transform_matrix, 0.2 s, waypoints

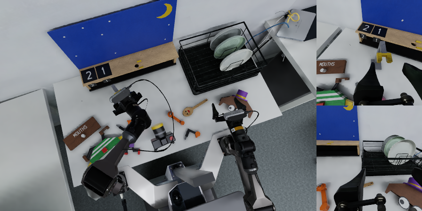R 181 -311 178, 97 -9 -25, -8 -100 6, 102. L 351 143 209, 72 26 -65, 34 -94 0, 64. Camera 23 72 1080, 26 -8 -96, -32 -95 0
right matrix: 0.250 -0.079 0.965 0.181 0.038 -0.995 -0.091 -0.311 0.967 0.059 -0.246 0.178; gripper: 0.102
left matrix: 0.608 0.338 0.718 0.351 0.215 -0.941 0.261 0.143 0.764 -0.005 -0.645 0.209; gripper: 0.064

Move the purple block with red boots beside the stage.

left matrix: 0.608 0.337 0.719 0.366 0.218 -0.942 0.256 0.148 0.763 0.001 -0.646 0.196; gripper: 0.065
